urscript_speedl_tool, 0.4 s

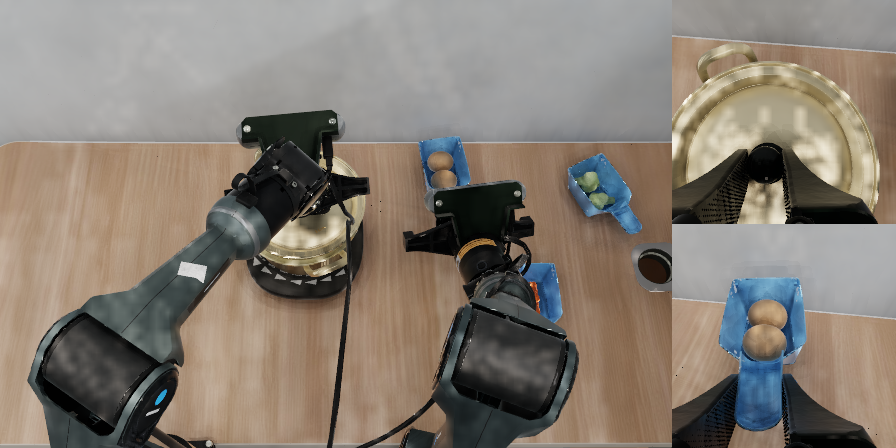R 163 911 468, -11 57 81, 99 0 14, 25. L -45 831 448, 0 90 44, 100 -4 8, 22. Camera 976, 0 90 44, 100 0 0

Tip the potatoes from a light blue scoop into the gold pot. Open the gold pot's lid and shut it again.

speedl(in_tool([0.005, 0.000, -0.003, 0.00, 0.00, 0.00]), a=5) # right
rq_move(255) # right
speedl(in_tool([0.002, 0.002, -0.005, 0.00, 0.00, 0.00]), a=5) # left
rq_move(255) # left
